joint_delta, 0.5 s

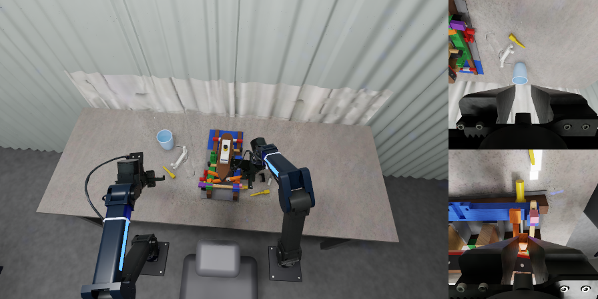R joints 15 114 73 -46 -25 -69, 332 -91 148, -7 43 -90, -99 6 11, 12. L joints 7 52 50 -50 0 -1, 252 288 311, 57 8 -82, -13 99 1, 24. Camera -82 -27 1173, 47 2 -88, 4 -100 0

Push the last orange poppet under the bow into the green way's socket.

R516512503517496518488 L500500500500500500501
